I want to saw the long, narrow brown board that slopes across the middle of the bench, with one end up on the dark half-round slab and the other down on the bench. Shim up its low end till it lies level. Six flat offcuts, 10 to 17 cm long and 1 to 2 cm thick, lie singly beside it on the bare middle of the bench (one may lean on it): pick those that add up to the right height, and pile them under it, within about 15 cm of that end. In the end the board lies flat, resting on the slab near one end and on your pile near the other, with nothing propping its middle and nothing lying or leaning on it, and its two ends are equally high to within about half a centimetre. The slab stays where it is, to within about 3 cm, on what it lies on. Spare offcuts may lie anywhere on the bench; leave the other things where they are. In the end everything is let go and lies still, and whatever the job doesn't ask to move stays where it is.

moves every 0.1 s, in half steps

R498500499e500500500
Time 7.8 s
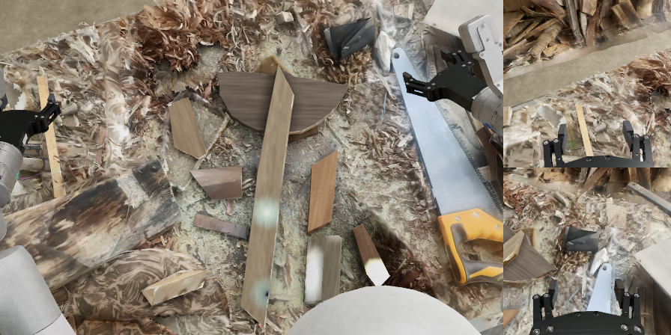C575 R576738360458561567584498554071e605728241 L413732342497556583600504501071e447723221

R493500502e501500498
R486502504502500499500e501500498
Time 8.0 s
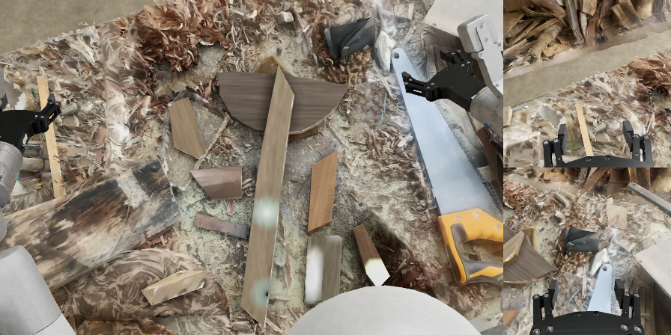C575 R576738360458561568584498554071e605728241 L413732342497556583600504501071e447723221

R480502505505500497500e502500494
R474502505507500498500e502500492
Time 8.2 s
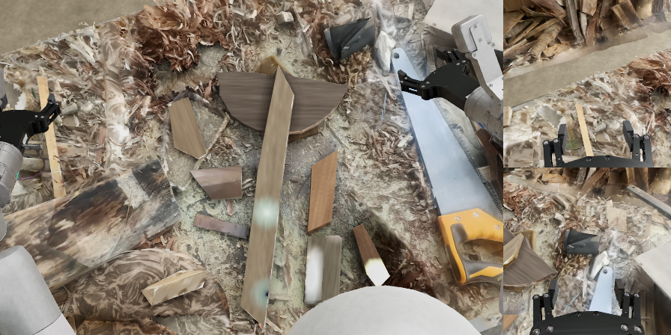C575 R574738361459560569585496553071e605728240 L413732342497556583600504501071e447723221

R468504503507500498500e502500492
R463506504507500498500e503500490
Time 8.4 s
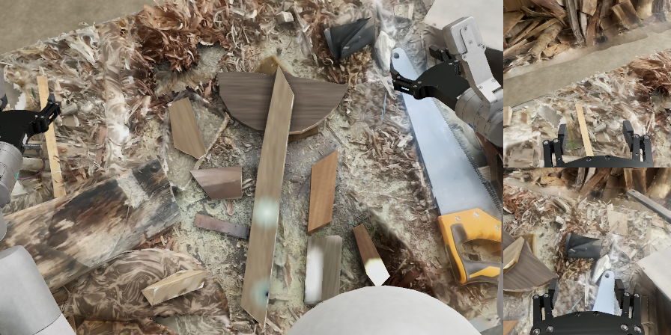C575 R571738362460558571585494553071e605728240 L413732342497556583600504501071e447723221

R458504503508500500500e503500490
R452504501508500500500e503498488
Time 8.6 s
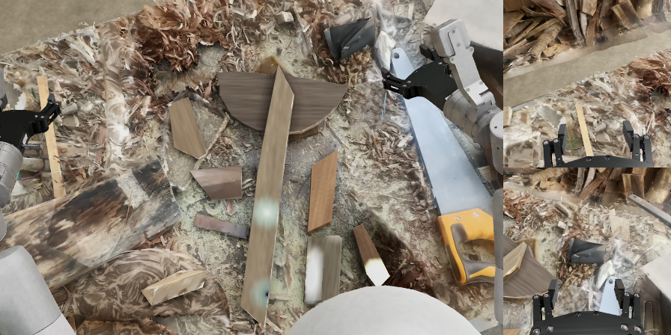C575 R566739362460556573585493552071e605728239 L413732342497556583600504501071e447723221

R449506498508502500500e503498488
R447506496508504502500e504498487
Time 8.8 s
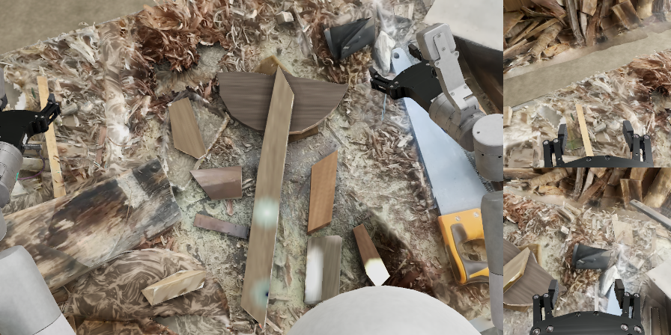C575 R562739363461553575586492550071e606728238 L413732342497556583600504501071e447723221

R447508489507504504500e504498485
R446510485505506504500e504498485
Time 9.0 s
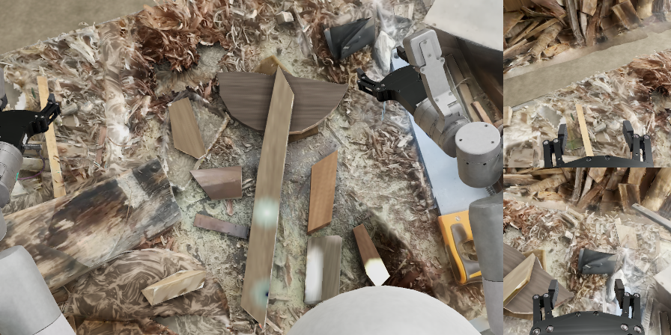C575 R557740362462551577587492548071e606728237 L413732342497556583600504501071e447723221

R446514479503508505500e504498485
R445516474502508507500e504498485
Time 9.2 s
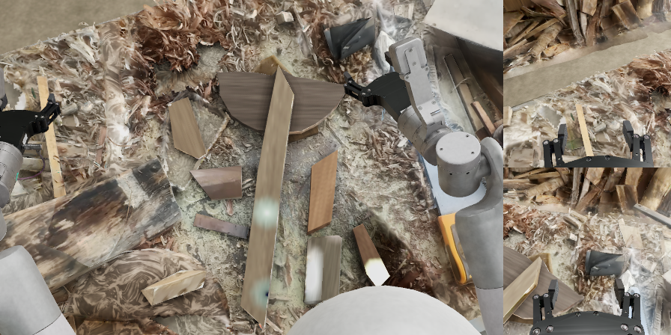C575 R551741360464549579589493545071e606728235 L413732342497556583600504501071e447723221

R451520467500510506500e507496483
R455524462496512505500e506496485
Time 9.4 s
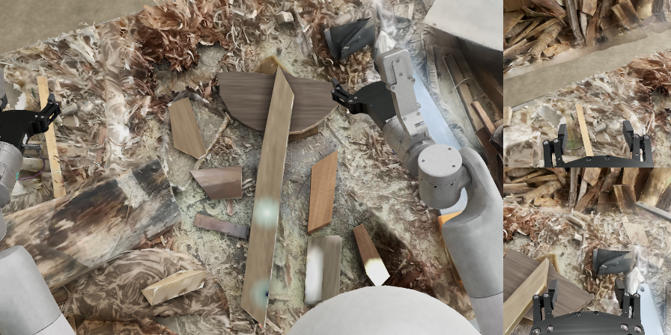C575 R547743357467549581591496540071e607728234 L413732342497556583600504501071e447723221

R457528455494512507500e504496485
R460530449492514506500e505496483
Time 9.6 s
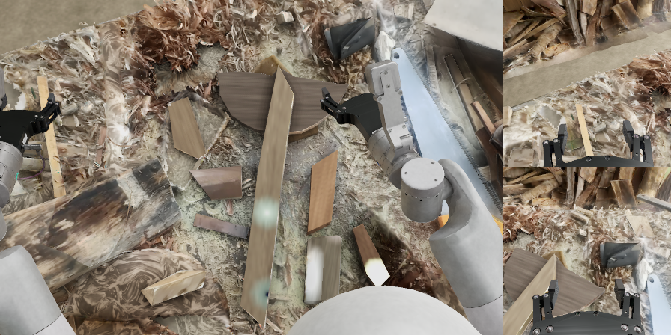C575 R543746353470550581594499535071e607727232 L413732342497556583600504501071e447723221

R466536443488514505500e504496485
R470538437486514504500e504496485
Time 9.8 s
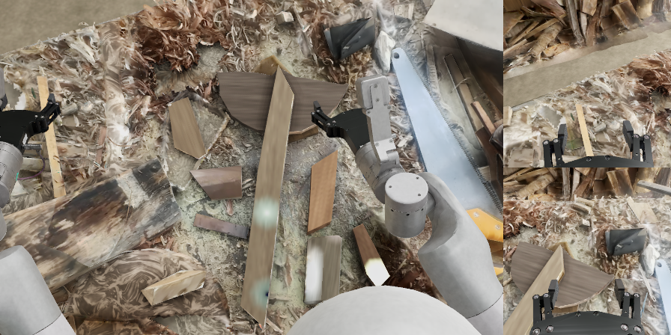C575 R540749347474553581595502530071e607727231 L413732342497556583600504501071e447723221

R477542433485514502500e504496485
R481544428483514501500e504496485
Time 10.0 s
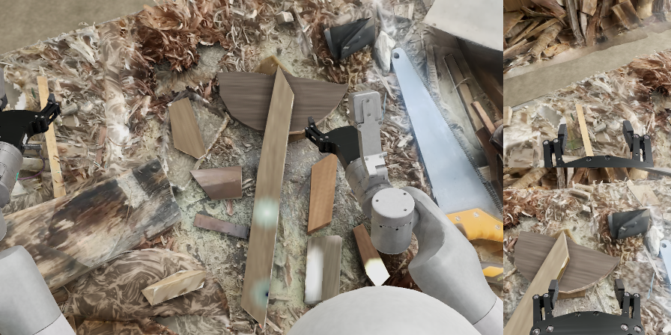C575 R538754340478557579597504524071e608727229 L413732342497556583600504501071e447723221

R486544425482514499500e504496485
R491544423482514497500e504496487
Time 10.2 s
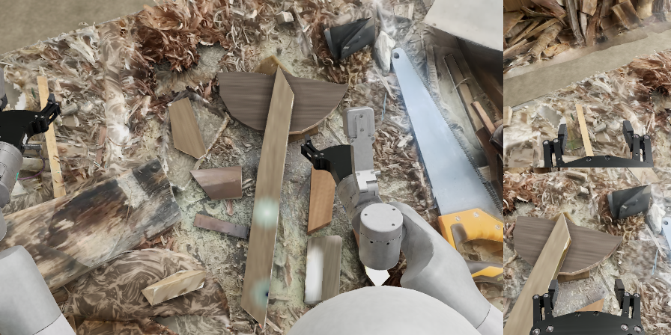C575 R538758333483562576598504518071e608726228 L413732342497556583600504501071e447723221

R493542423482512497500e506496487
R495540422480510497500e506496487
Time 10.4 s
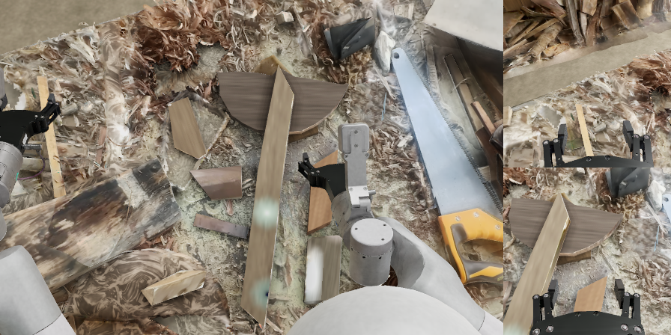C575 R537763325487568572599504513071e608726227 L413732342497556583600504501071e447723221

R498536425481510495500e503496488
R501530430483508495500e503496488
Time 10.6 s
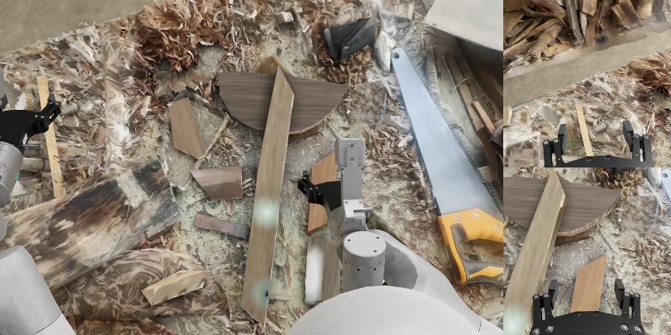C575 R537766318491573568599503510071e609726226 L413732342497556583600504501071e447723221

R501526436485506496500e505496491
R503522445487506494500e504496493
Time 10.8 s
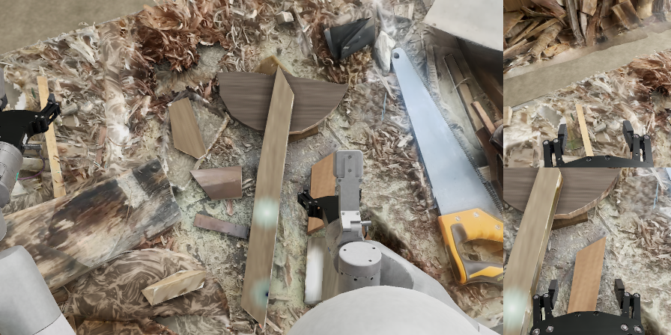C575 R538769312494576564600501507071e609725225 L413732342497556583600504501071e447723221

R502516455489504495500e502498494
R501512467492502498500e502498494
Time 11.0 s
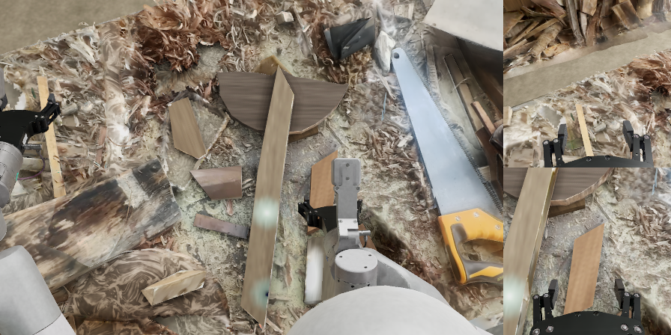C575 R538770308497578562600500506071e609725225 L413732342497556583600504501071e447723221

R502506480e502498494
R501502490e501498498
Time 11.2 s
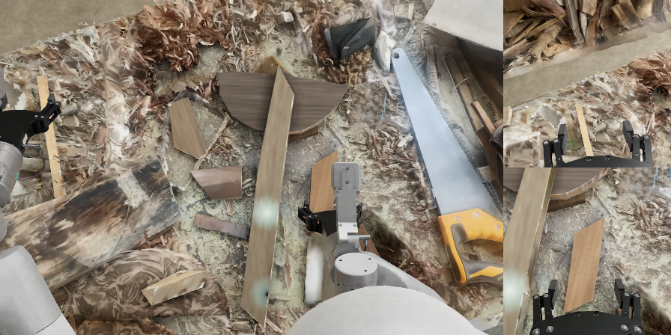C575 R538771306497579561600500506071e609725224 L413732342497556583600504501071e447723221

R501500496
hold
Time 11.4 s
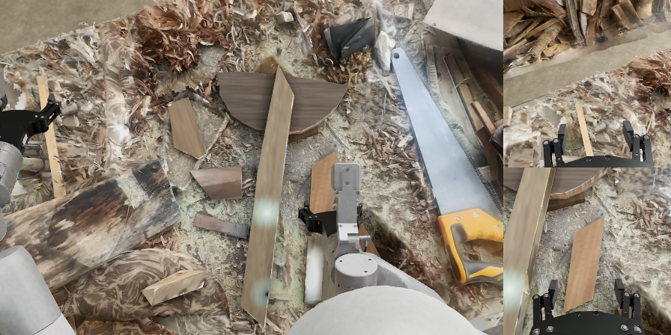C575 R538771306497579561600500506071e609725224 L413732342497556583600504501071e447723221

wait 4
R497522520496510499493
R495544540494522500493
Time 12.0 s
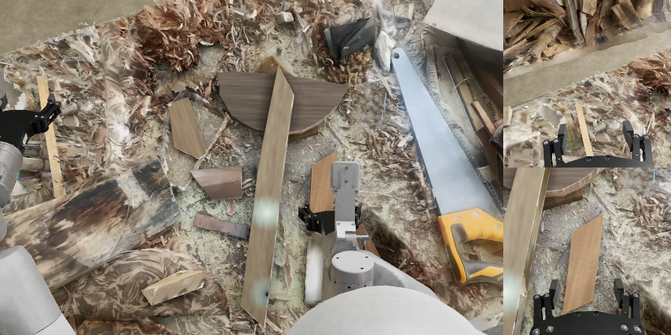C575 R538774308500580560600499501068e606726224 L413732342497556583600504501071e447723221

R494534544497520503495e430516491
R494528536499514502500e444510486
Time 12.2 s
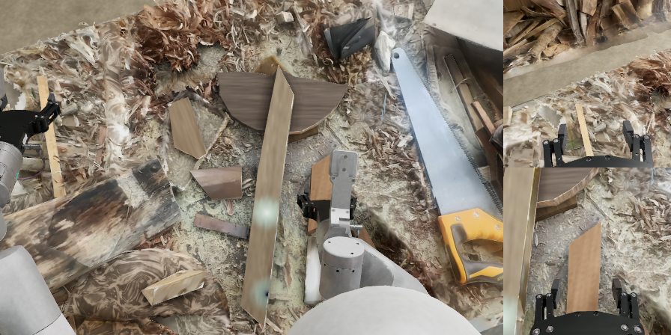C575 R538777312503580559600500495065e600728224 L413732342497556583600504501071e447723221

R495540524496512501500
R496540522498508501500
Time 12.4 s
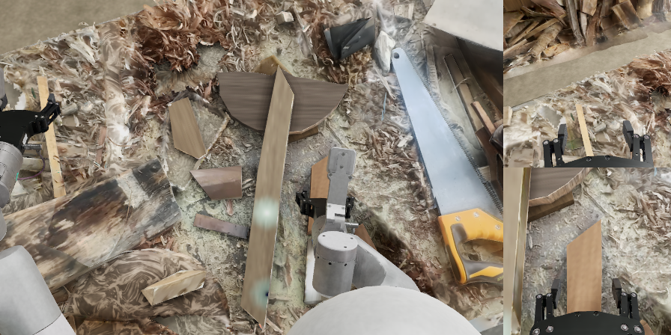C575 R538782314505581558600500491065e597728224 L413732342497556583600504501071e447723221

R498534520
R499520510
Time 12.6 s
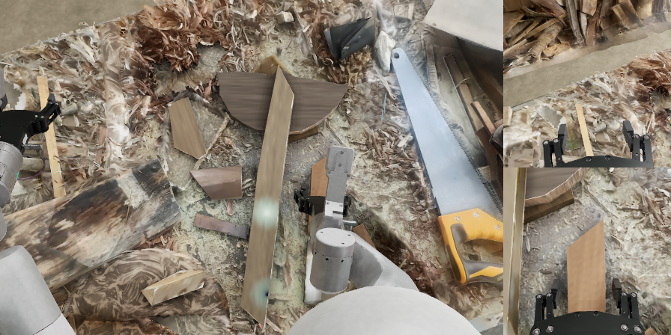C575 R537785315505582558600501490065e596729225 L413732342497556583600504501071e447723221

R502506507
R500500506502500501468
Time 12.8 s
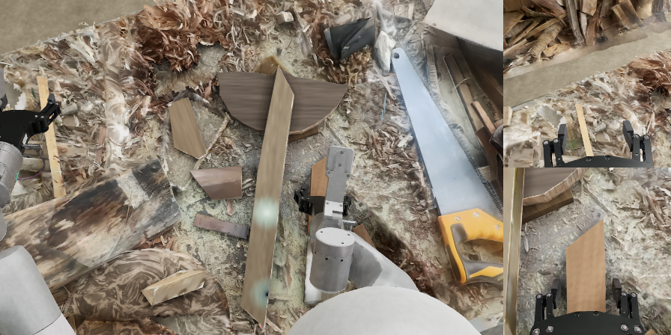C575 R537785315505582558600501490060e596729225 L413732342497556583600504501071e447723221

R500500506502500501468e491500493
R501500504500500500478e491500493
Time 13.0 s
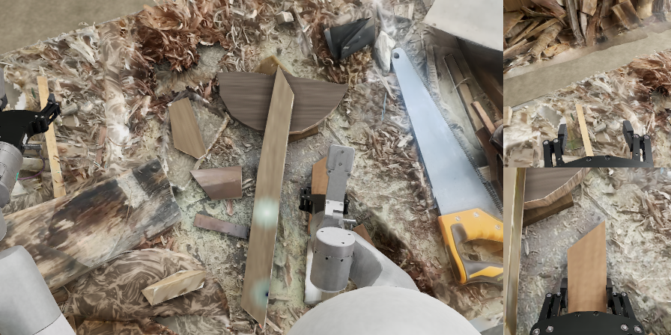C575 R538785316505581558600501490045e596729225 L413732342497556583600504501071e447723221

R501502498498500499489
R500500500501500498488
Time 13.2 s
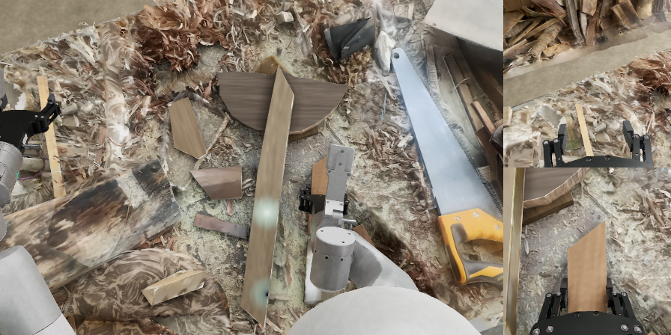C575 R538785316505581558600501490045e595729225 L413732342497556583600504501071e447723221

R500500500501500498488
R499470498500490500490
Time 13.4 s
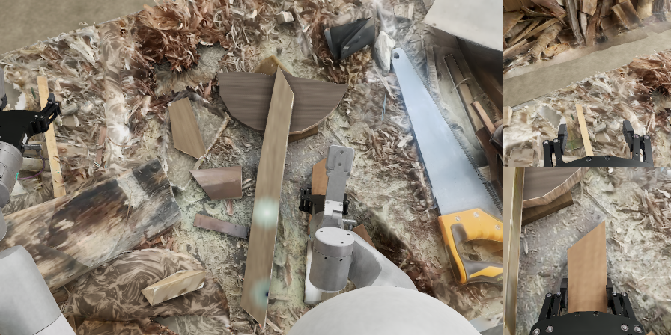C575 R537784316504581558600501492045e596729225 L413732342497556583600504501071e447723221

R498442493500478500490
R503448482502470501490
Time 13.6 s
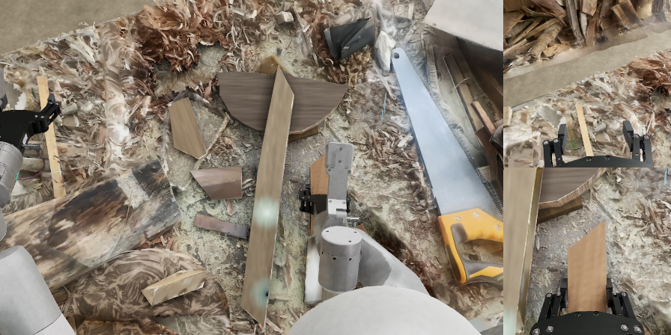C575 R537778315499581558600501501045e600728224 L413732342497556583600504501071e447723221

R503472468502466501490
R502490455501462498490e567476484
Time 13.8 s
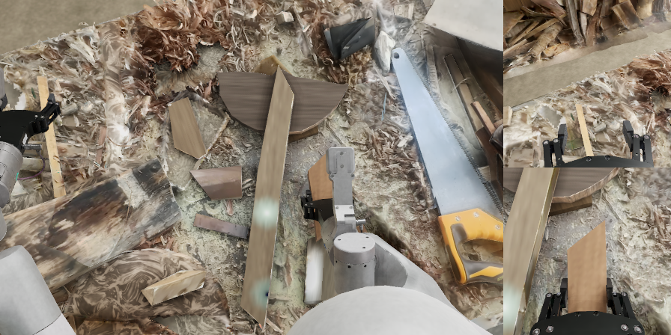C575 R536776311491581558599501513045e606726224 L413732342497556583600504501071e447723221

R501496452501460498490e569474490
R501500451499462498490
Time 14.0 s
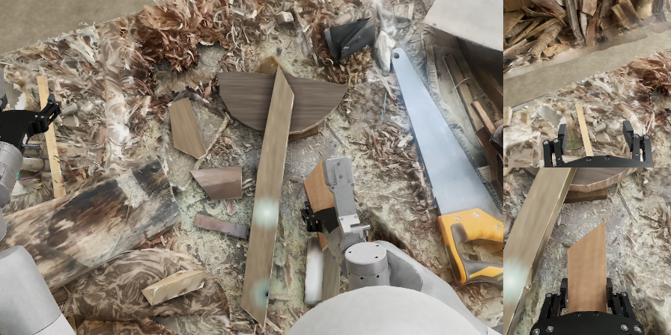C575 R536776307483581556596502527045e613723223 L413732342497556583600504501071e447723221

R503498453501462496490
R502498455501462498490
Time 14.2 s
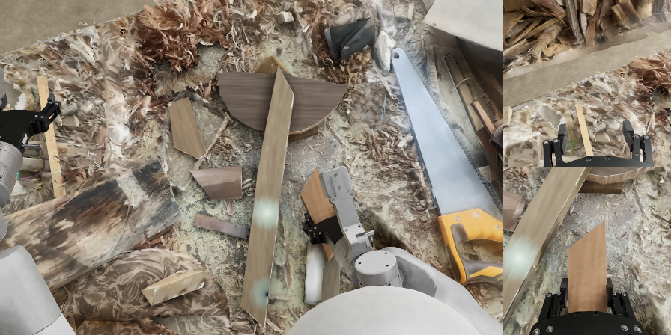C575 R535775302476581553592501539045e620720225 L413732342497556583600504501071e447723221

R502498455501460498490
R502498455501460496490
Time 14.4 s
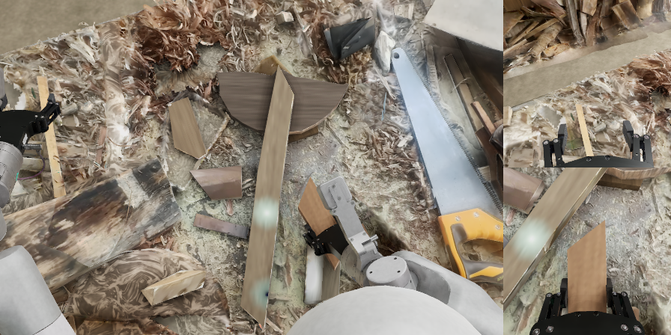C575 R535775297469581549585501552045e627716228 L413732342497556583600504501071e447723221

R503498453501460496490
R502496455501462498490
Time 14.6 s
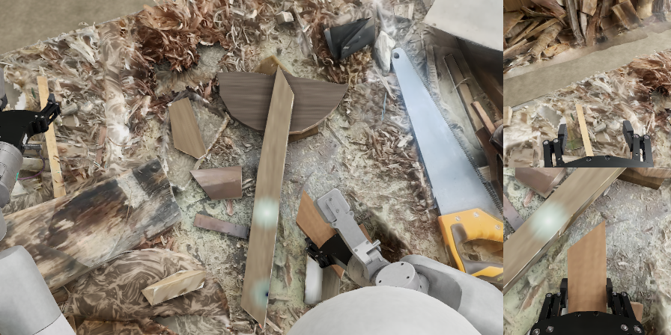C575 R535775292463582544577501563045e633712232 L413732342497556583600504501071e447723221

R502496457502462499490
R500494479502478499490
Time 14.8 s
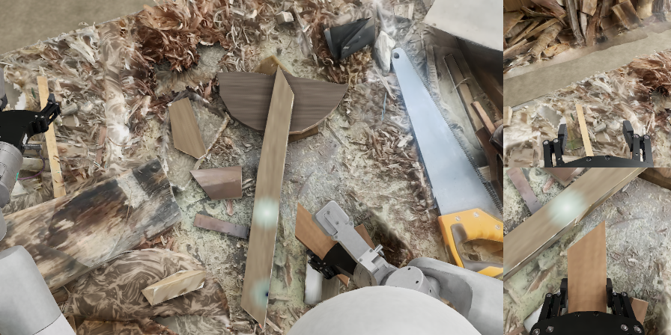C575 R535775288458582540570500572045e638708235 L413732342497556583600504501071e447723221

R501496482502480499490
R496494476502476501490
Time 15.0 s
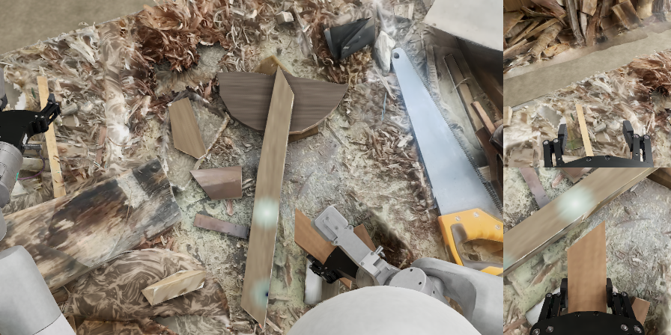C575 R535775286456582537564500577045e640706238 L413732342497556583600504501071e447723221

R499496475500476500490
R499496489502486501490
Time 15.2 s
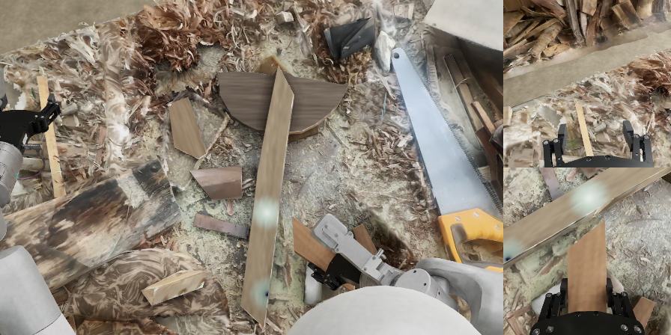C575 R535775284454582533558500581045e642704240 L413732342497556583600504501071e447723221

R498494493502488501490
R495494488502488501490
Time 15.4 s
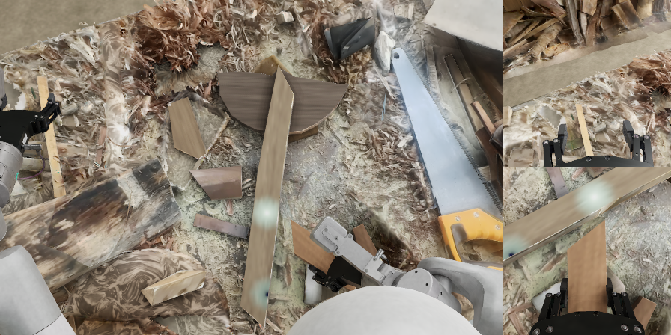C575 R535775283452582532555500583045e643703241 L413732342497556583600504501071e447723221

R497496489502488501490
R497496487499488502490
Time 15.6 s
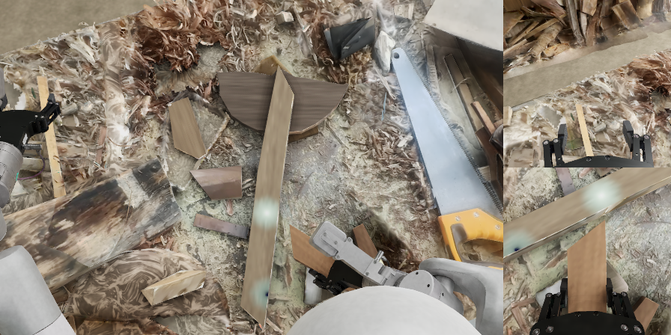C575 R535775281451582529552500586045e644701243 L413732342497556583600504501071e447723221

R498496491502490501490
R496496491502490501490
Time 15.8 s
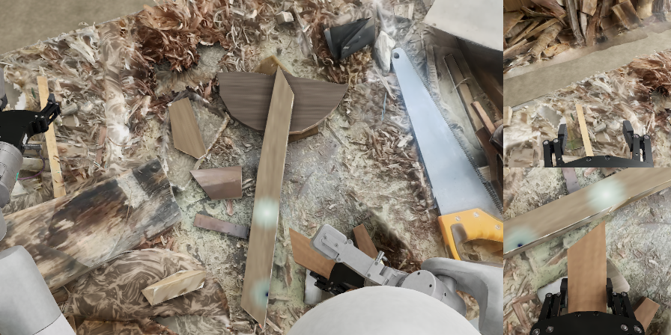C575 R535775280450582528549500587045e645700244 L413732342497556583600504501071e447723221

R494496490499490502490
R497494497502494501490
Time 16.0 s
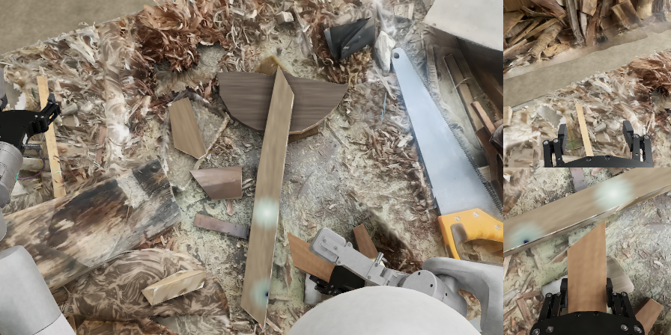C575 R535775279449582526546500589045e645700245 L413732342497556583600504501071e447723221

R498494501
R498496501
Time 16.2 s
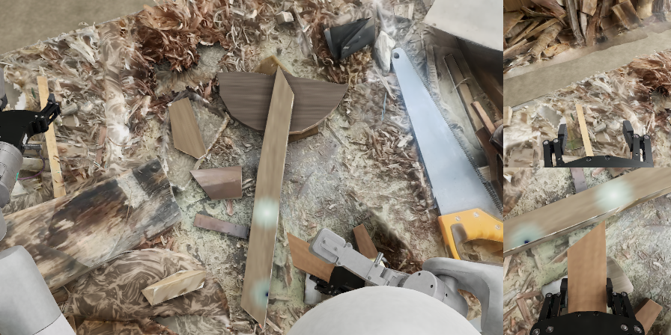C575 R535774279449582527546500589045e645699245 L413732342497556583600504501071e447723221

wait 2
R500508500
R501518498
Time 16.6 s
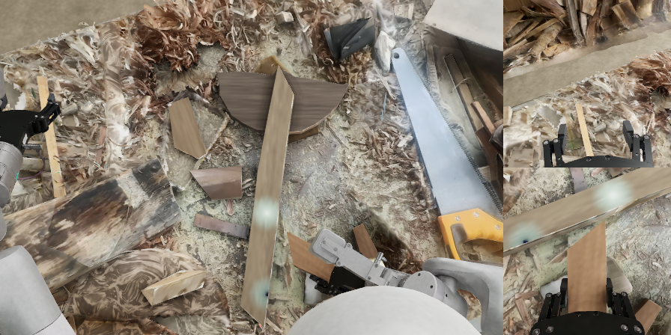C575 R535775279449582527546499589045e645700245 L413732342497556583600504501071e447723221

R501524496
R499524498
